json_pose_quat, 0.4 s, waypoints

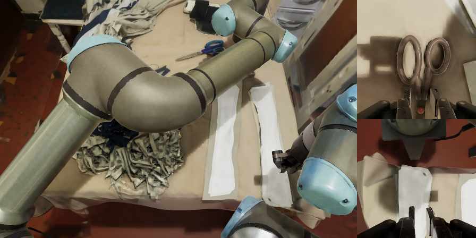R 230 -298 126, 0 0 -100, 5 100 0, 19. L 682 -247 15, 0 0 -100, -91 42 0, 31. Camera 41 -2 751, 47 -3 -88, -3 -100 2
{"right": {"position": [0.230, -0.298, 0.126], "rotation": [0.001, 0.026, 1.000, -0.002], "gripper": 0.019}, "left": {"position": [0.682, -0.247, 0.015], "rotation": [0.000, 0.540, -0.841, 0.001], "gripper": 0.031}}

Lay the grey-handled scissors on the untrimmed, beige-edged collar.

{"left": {"rotation": [0.000, 0.540, -0.842, 0.000], "gripper": 0.000}}
